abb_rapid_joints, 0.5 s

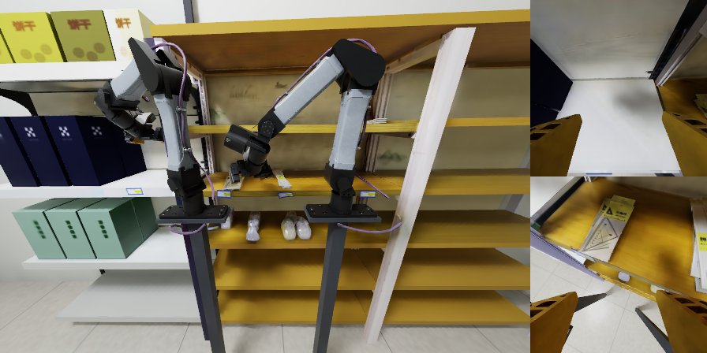R joints 86 85 44 -24 37 53, 124 68 72, 63 28 -72, 41 -91 0, 92. L joints 64 90 73 -40 48 48, 272 511 209, 83 0 -56, 1 -100 1, 93. Camera -445 -4 264, 95 2 -31, 1 -100 -2
T_ROB_R: MoveAbsJ [85.7,85.3,44.0,-24.0,37.3,53.2], vmax, fine, tool0;
T_ROB_R: g_MoveTo 92.3;
T_ROB_L: MoveAbsJ [64.2,89.7,72.7,-40.0,48.3,48.1], vmax, fine, tool0;
T_ROB_L: g_MoveTo 92.9;

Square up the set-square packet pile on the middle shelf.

T_ROB_R: MoveAbsJ [81.1,100.1,53.9,-14.2,43.7,51.5], vmax, fine, tool0;
T_ROB_R: g_MoveTo 92.6;
T_ROB_L: g_MoveTo 93.0;
